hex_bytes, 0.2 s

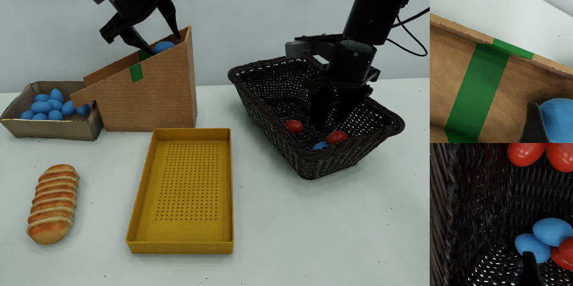R 182 323 422, -13 99 -8, 86 15 48, 46. L -101 236 547, 35 87 35, 83 -46 31, 48. Camera 416, -2 66 75, 100 2 0

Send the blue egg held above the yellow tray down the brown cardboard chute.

80881D8277F17FA65A9C58068177928038077F27FC
